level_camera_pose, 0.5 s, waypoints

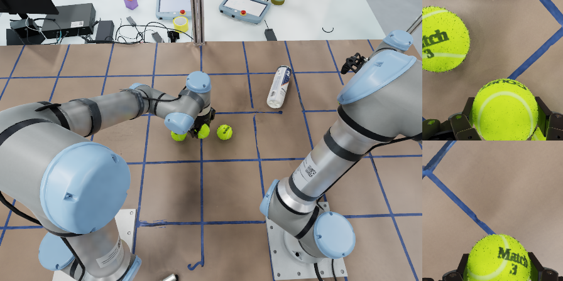R 600 800 598, 0 100 -1, 67 1 74, 63. L -33 838 456, 0 100 0, 68 1 73, 64. Camera 888, 1 90 44, 100 -1 0
R650700399500600499567501574063 L492709364500600500568501573064

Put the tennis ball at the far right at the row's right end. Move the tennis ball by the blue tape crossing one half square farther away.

R588696394500600499567500574024 L492709364500600500568501573024
